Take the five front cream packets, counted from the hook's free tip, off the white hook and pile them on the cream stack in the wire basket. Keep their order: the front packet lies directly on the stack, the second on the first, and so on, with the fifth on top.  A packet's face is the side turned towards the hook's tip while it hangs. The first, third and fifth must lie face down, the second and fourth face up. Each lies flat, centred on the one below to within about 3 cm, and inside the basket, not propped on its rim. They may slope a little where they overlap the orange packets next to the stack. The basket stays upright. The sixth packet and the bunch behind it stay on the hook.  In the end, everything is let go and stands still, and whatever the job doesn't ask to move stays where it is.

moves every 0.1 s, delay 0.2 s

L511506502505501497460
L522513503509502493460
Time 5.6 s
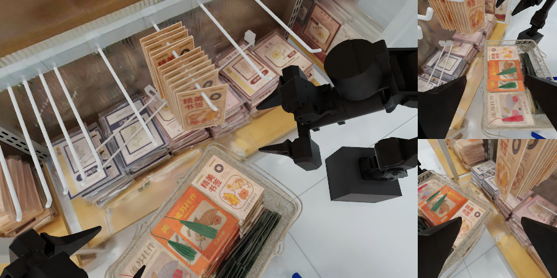C567 R521609301424565500501501600087 L465601249546563563580501441086

L534519517520505485464
L540517531529508477486
L537516545532509474506
L532512552531510473500
L525509555523508479500
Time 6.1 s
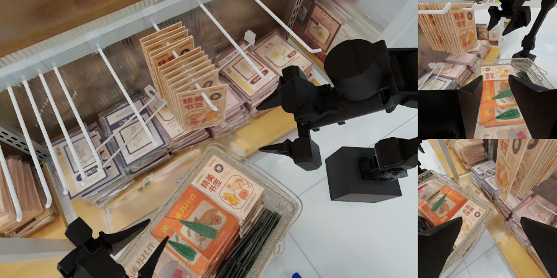C567 R521609301424565500501501600086 L477608256559536572577501436037

L521508554516506485500
L516505542508503493500
L510504530503501497500
L505499515
L502500505
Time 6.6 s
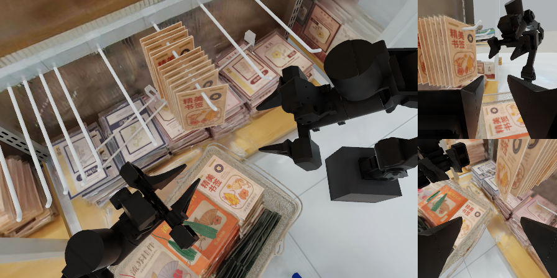C567 R521609301424565500501501600086 L491613283572489568569500427034

hold
hold
hold
hold
hold
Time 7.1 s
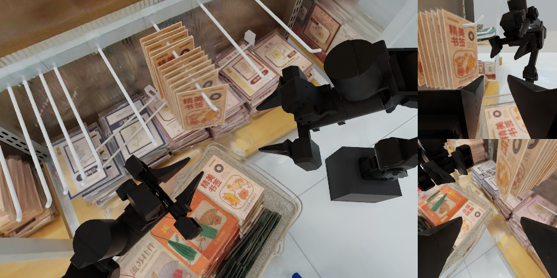C567 R521609301424565500501501600086 L492613285572489568569500427034

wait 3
L494502513
L489505527
L484506537
L484505538
L487504530
L491505522499500500500
L499503512
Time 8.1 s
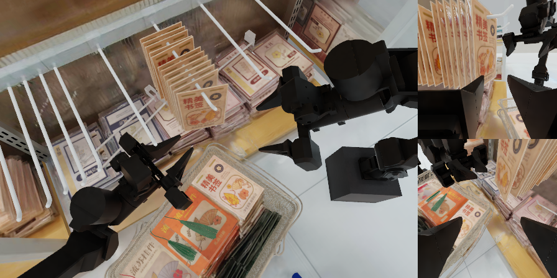C567 R521609301424565500501501600086 L486615298572488568569500428034

L504501506
L508500504
L509500505
L507500503
L507501500
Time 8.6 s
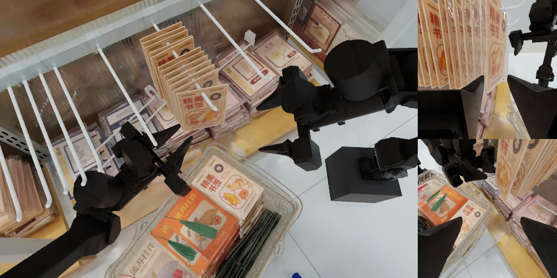C567 R521609301424565500501501600086 L486616305572489568569500427034

L508500499
L509501501
L505500501
L502501500
hold
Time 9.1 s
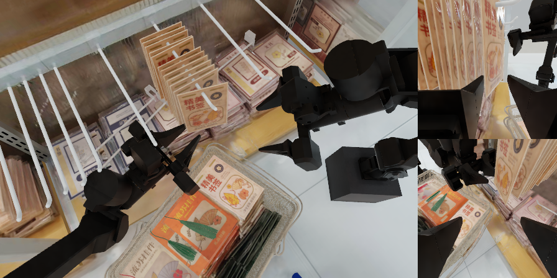C567 R521609301424565500501501600086 L490616305572489568569499427034

hold
hold
hold
L500500500499500500466
L500500500499500500466
L501500499500500500480
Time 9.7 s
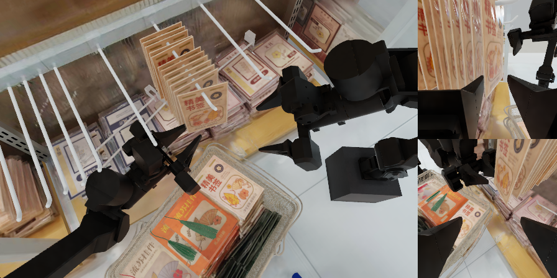C567 R521609301424565500501501600086 L490617305572489568569499427027

hold
L504499492
L509496484
L512494479
L511490480
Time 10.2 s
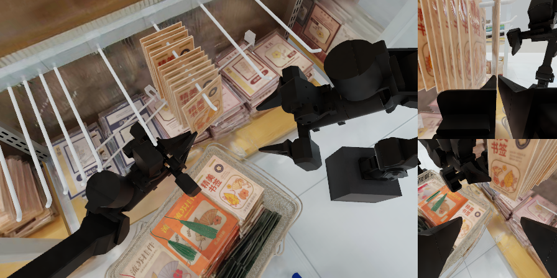C567 R521609301424565500501501600086 L491616303572489569569499428001

L512490480
L512491480
L504495470507498507499
L498500458514496514499
L494503458522493525499
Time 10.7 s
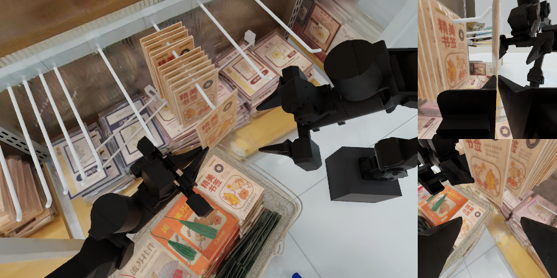C567 R521609301424565500501501600086 L497612294572489568569499427001

L493501463526491532499
L493501475522493539499
L494503483516495543499
L496504491511499545499
L497504495509501545499
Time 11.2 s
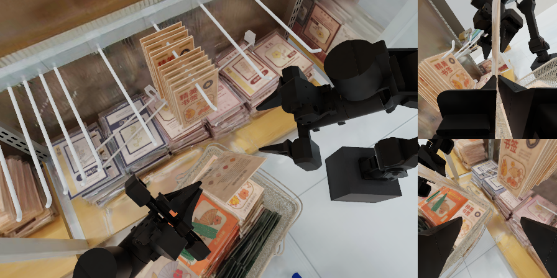C567 R521609301424565500501501600086 L494612275569500572558559444001

L498504501506505546499
L501505503503508546499
L505506510498511542499
L508509514494512539499
L510511517491507526499
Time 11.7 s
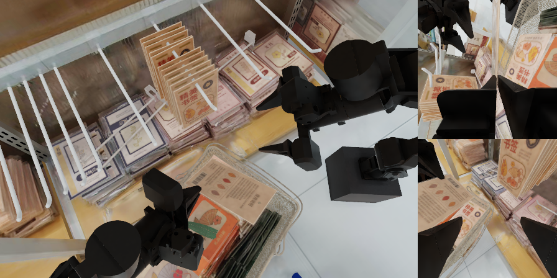C567 R521609301424565500501501600086 L493614275559544568492587451001

L512510517490503515499
L508507511494500506499
L503503504
hold
hold
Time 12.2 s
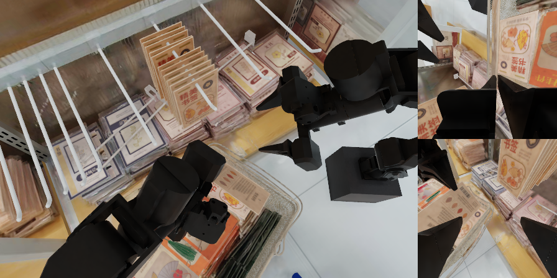C567 R521609301424565500501501600086 L498619281546570555460572443001

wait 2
L501513503
L501525508
L502528507
L502522505
L501511501
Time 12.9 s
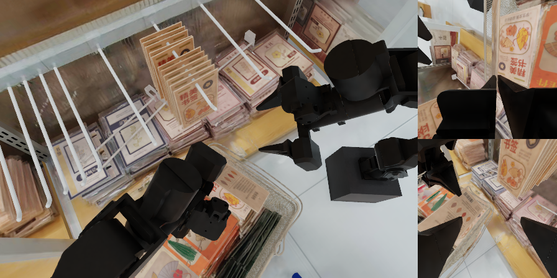C567 R521609301424565500501501600086 L498625283545569556460572443001

L500505500
hold
hold
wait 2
L499501501500500500535
L499501500500500500535
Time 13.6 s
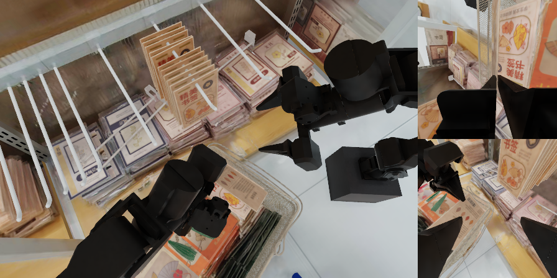C567 R521609301424565500501501600086 L499629284546570556460572443001

L499505498496500502528
L497511496491500505506
L496512494490500506500
L496510494491500506500
L493501490495500504500
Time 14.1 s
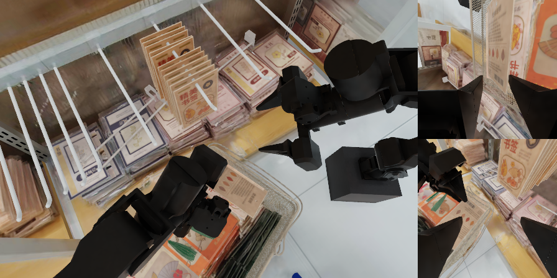C567 R521609301424565500501501600086 L498631283543574552457567440037

L491493486
L492482486499492491500
L495475486498485482500
L497474490497479471500
L497477493497477464500
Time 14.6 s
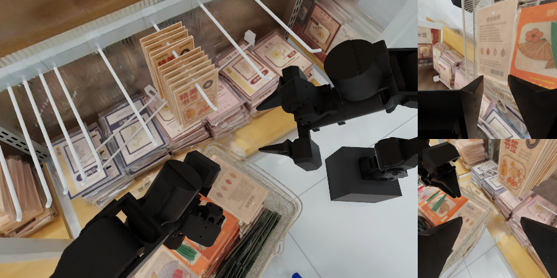C567 R521609301424565500501501600086 L494630277540579547457561433035

L497481497496478460500
L497484499495480458500
L497488502494484457500
L497489504493488456500
L496490509493492455500
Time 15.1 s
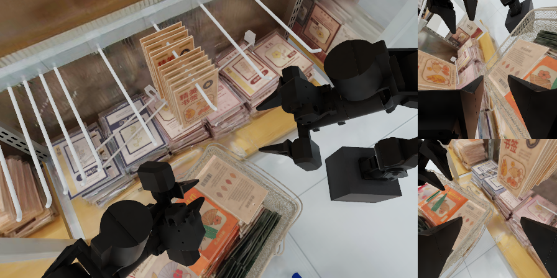C567 R521609301424565500501501600086 L493618275561547564532559426035

L494492512493495454500
L493493520495499457500
L491497526498501460500
L491497528501501475500
L493499524502501490500
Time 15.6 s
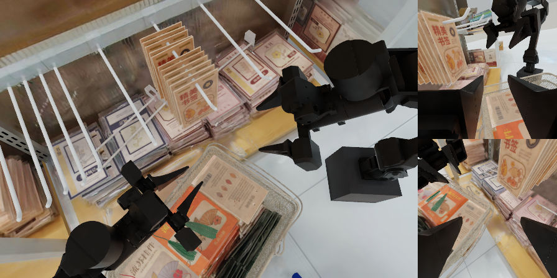C567 R521609301424565500501501600086 L491614282572502569569509428035

L496500514
L500501504
hold
hold
hold
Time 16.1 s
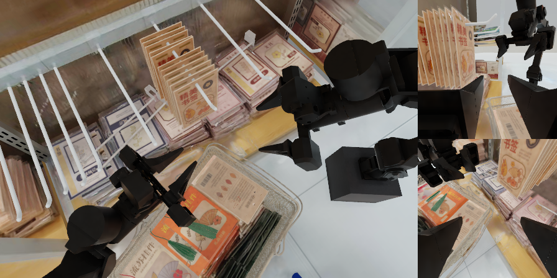C567 R521609301424565500501501600086 L488614290572489569569499428035

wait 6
L496502511
L493504521
L489505529
L489506531
L491505525
L494503518
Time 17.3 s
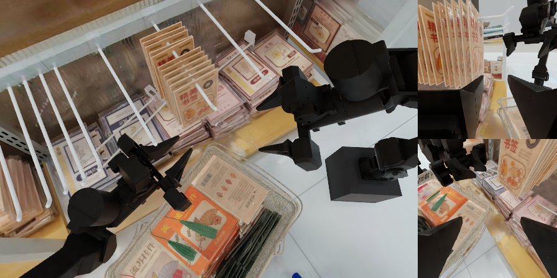C567 R521609301424565500501501600086 L486615297572489569569500428035

L501502510
L504500506
L508501504
L509500505
L511500505
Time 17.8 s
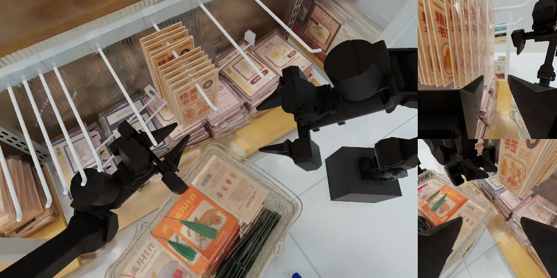C567 R521609301424565500501501600086 L485617306572489569569499428035

L513500503
L508500502
L502500501
L499500500
hold
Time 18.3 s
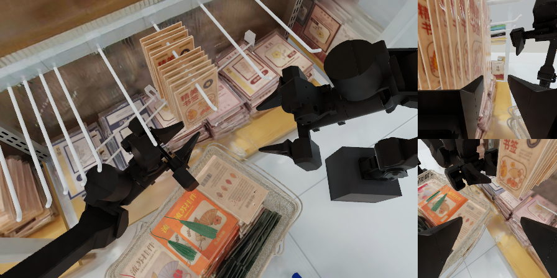C567 R521609301424565500501501600086 L489617307572490569569499427035

hold
hold
L500500499501500499465
L501500499500500499465
L502500498500500500479
L502501498
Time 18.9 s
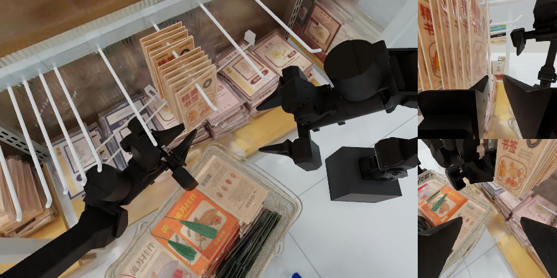C567 R521609301424565500501501600086 L489617307572489569569499428021

L506498489
L510498481
L513495477
L514492477
L513490478
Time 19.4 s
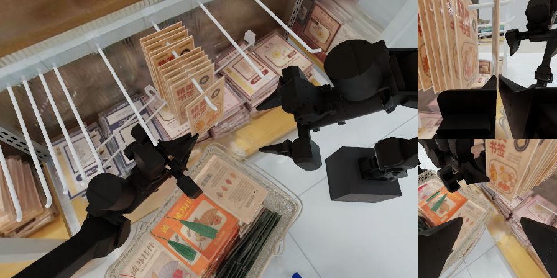C567 R521609301424565500501501600086 L492616302572489569569499428001

L513490478
L514497470491500499499
L515503463482499498499
L516506463468496494499
L515504466459494490499
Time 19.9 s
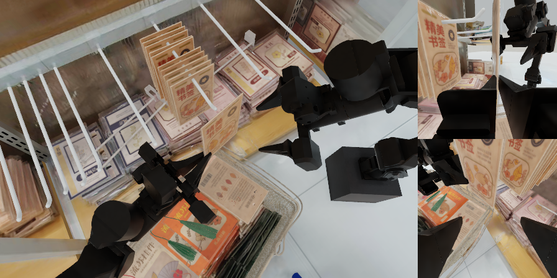C567 R521609301424565500501501600086 L498612291572491569569498428001

L514501472457490486499
L513500476457486485499
L513499479459483485499
L512500481460481485499
L513501484461477484499
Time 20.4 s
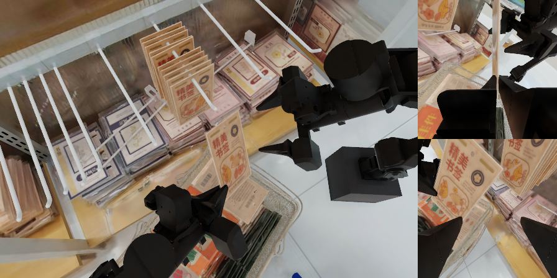C567 R521609301424565500501501600086 L506614273561531573573441464001

L514501485463475484499
L515504488466475486499
L515505492468474487499
L514507498479481491499
L513510501488488494499
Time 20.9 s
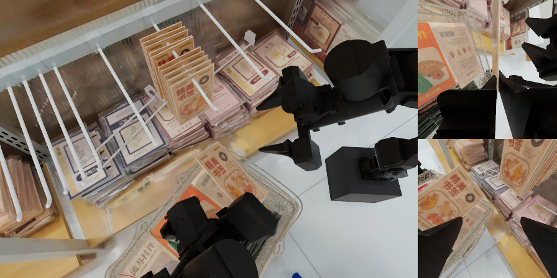C567 R521609301424565500501501600086 L512614265546560566557423531001

L509508502496496497499
L503502501
hold
hold
hold
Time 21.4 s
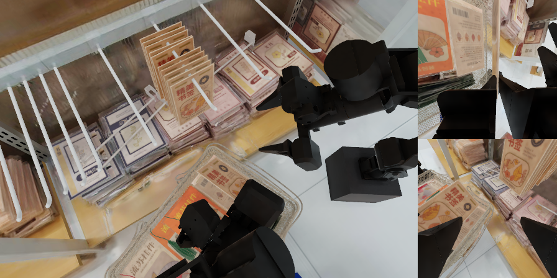C567 R521609301424565500501501600086 L516618265538570561541428556001

hold
L501508504
L502517506
L503522507
L502524507
L502519505
L502515503
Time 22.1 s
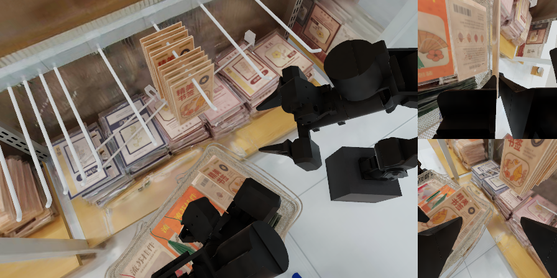C567 R521609301424565500501501600086 L517624267539569561541428556001

L502508501
L501503500
hold
hold
hold
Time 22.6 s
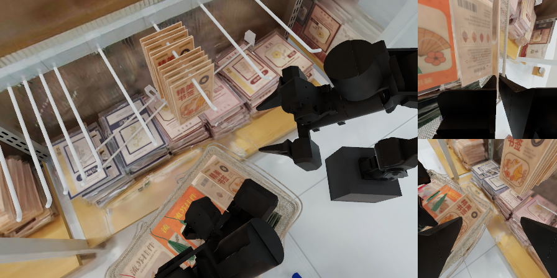C567 R521609301424565500501501600086 L517629268538570561541428556001

hold
L501500500500500501535
L500499501500500501535
L500505499496500503528
L499513498492500506507
L497513496490499507500
L495510495491499506500
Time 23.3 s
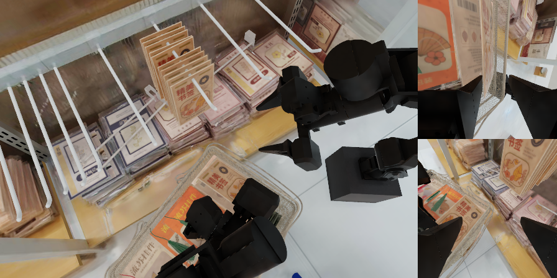C567 R521609301424565500501501600086 L518630268537572559544431558038

L492501490495500504500
L491493486
L490484488506508504500
L491478491512517507500
L488477498521525509500
